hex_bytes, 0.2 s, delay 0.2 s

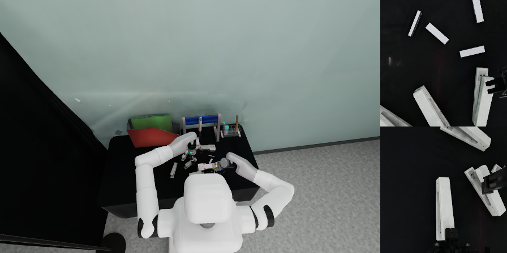R 72 1165 504, -57 81 16, -11 -26 96, 0. L -6 1144 571, 0 100 0, 14 0 -99, 45. Camera 1247, -2 79 62, 100 2 0

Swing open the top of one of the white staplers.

7D47E07EF74375E784FFF86495B8597ED81E7D75DC
